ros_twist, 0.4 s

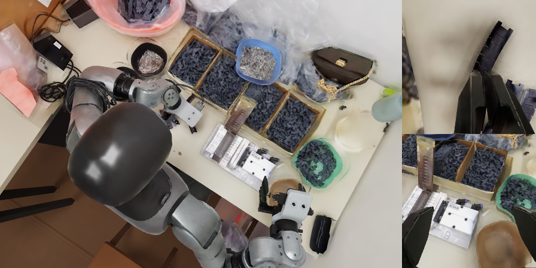R 173 -279 185, 74 32 -59, 37 -93 -5, 82. L 202 40 17, -2 -38 -92, -100 9 -2, 4. Camera 83 -95 848, 12 8 -99, 56 -83 0

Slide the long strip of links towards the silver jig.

right_twist: {linear: {x: 0.000, y: 0.000, z: 0.000}, angular: {x: 0.00, y: 0.00, z: 0.00}}
right_gripper: {position: 0.082}
left_twist: {linear: {x: -0.002, y: -0.023, z: 0.001}, angular: {x: 0.00, y: 0.00, z: 0.00}}
left_gripper: {position: 0.002}
